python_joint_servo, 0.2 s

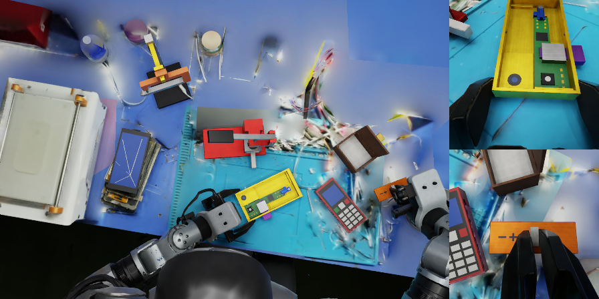R joints 3 -45 -34 -4 1 43 73, 199 -344 77, 51 26 -82, 38 -92 -6, 6. L joints -6 36 -51 -22 -11 20 -5, 153 -38 11, 40 -77 -50, -88 -47 1, 68. Camera 159 8 873, 14 0 -99, 4 -100 1
right.servo_j([0.054, -0.779, -0.596, -0.075, 0.013, 0.743, 1.274])
right.gripper.move(0.006)
left.servo_j([-0.097, 0.627, -0.892, -0.387, -0.195, 0.343, -0.084])
left.gripper.move(0.068)

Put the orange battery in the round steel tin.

right.servo_j([0.063, -0.811, -0.663, -0.004, 0.024, 0.705, 1.294])
right.gripper.move(0.000)
left.gripper.move(0.052)
